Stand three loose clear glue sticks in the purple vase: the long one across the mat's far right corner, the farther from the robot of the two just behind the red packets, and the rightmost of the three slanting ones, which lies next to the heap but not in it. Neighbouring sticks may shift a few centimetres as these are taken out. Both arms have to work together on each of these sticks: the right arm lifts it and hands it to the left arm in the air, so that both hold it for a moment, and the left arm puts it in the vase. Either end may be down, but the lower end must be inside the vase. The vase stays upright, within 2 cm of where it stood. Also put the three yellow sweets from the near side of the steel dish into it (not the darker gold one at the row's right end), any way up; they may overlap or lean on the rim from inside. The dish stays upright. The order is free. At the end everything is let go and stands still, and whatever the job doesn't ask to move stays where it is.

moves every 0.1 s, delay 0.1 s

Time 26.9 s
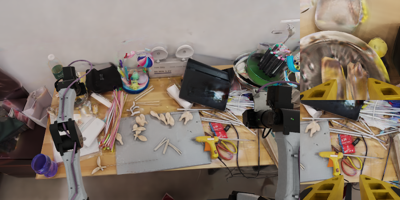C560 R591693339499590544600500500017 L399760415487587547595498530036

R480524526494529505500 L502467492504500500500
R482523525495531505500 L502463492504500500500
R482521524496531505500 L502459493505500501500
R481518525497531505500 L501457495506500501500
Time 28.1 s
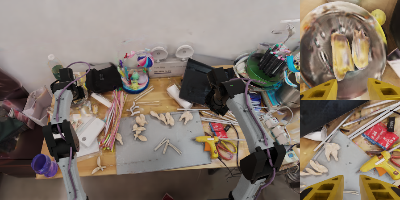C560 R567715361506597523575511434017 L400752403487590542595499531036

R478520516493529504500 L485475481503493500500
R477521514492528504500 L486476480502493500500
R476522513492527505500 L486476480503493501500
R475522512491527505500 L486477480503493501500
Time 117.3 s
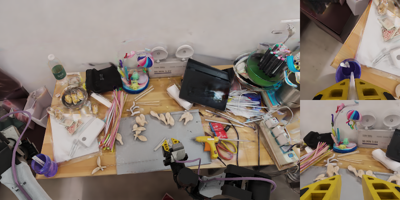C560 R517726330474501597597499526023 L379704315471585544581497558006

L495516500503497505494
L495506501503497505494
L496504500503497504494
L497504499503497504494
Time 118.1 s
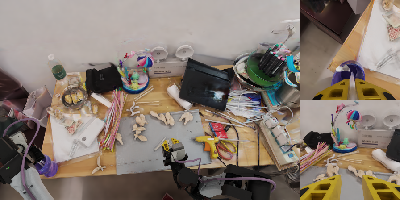C560 R517726330474501597597499526023 L379716315469584546581498558006

L499505497501498502494
L499504496501498502494
L499501497501498502494
L499497497501498502494
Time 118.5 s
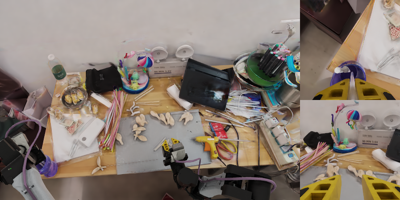C560 R517726330474501597597499526023 L379719315469584546581498559006

L499496498501498502494
L499496497500497502494
L499497497500497502494
L499497496500497502494
L499497497
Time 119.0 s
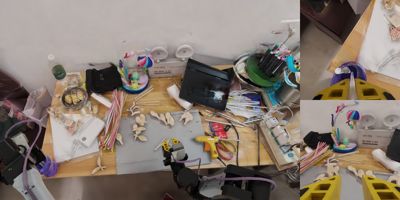C560 R517726330474501597597499526023 L379718315468583546581498559006

L500499498
hold
hold
hold
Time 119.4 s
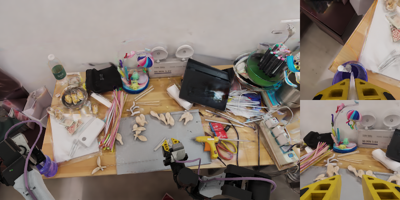C560 R517726330474501597597499526023 L379718314466583545580499560006

hold
L500500500500501500518
L500500500500501500518
L500500500500501500515
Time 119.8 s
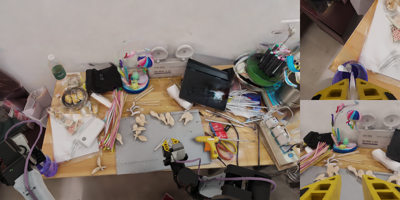C560 R517726330474501597597499526023 L379718314466583545579499561015

hold
hold
hold
L506485492
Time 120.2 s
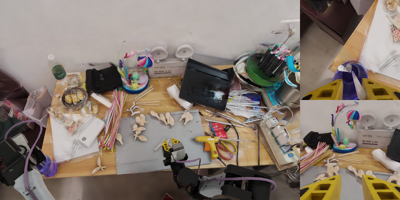C560 R517726330474501597597499526023 L379718314466583545579499561022

L512469484
L518455476
L520447473
L523451469
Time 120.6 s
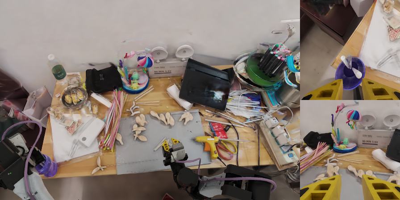C560 R517726330474501597597499526023 L381711312465581546580500560022

L526458468497501496500
L521476476496501494500
L517491484496501494500
L512503491496502494500
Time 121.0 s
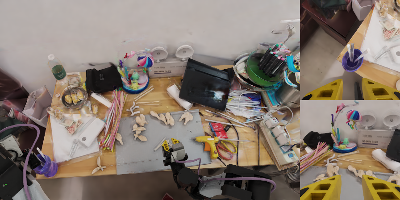C560 R517726330474501597597499526023 L386694304462579547579501561022

L508504495497501495500
L505501498499501497500
L503500499
L502499500
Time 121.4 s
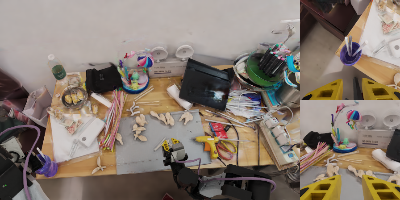C560 R517726330474501597597499526023 L388695302465582545579500561022

hold
hold
hold
hold
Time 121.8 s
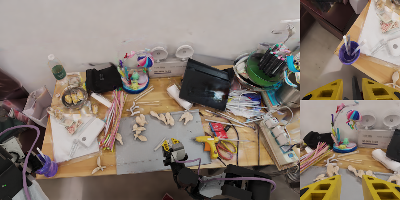C560 R517726330474501597597499526023 L388695302466582546580499560022

hold
hold
hold
hold
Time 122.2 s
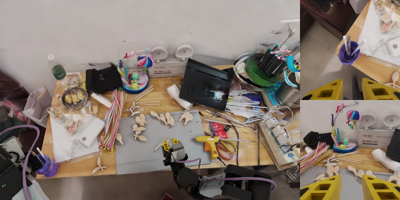C560 R517726330474501597597499526023 L388695302466582546580499560022

hold
hold
hold
hold
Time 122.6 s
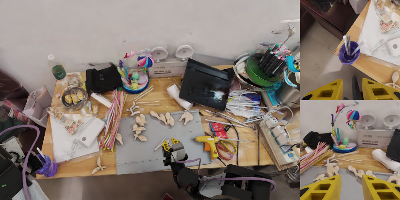C560 R517726330474501597597499526023 L388695302466582546580499560022

hold
hold
hold
hold
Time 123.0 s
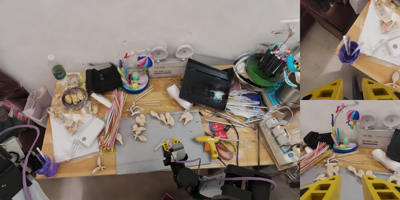C560 R517726330474501597597499526023 L388695302466582546580499560022

done
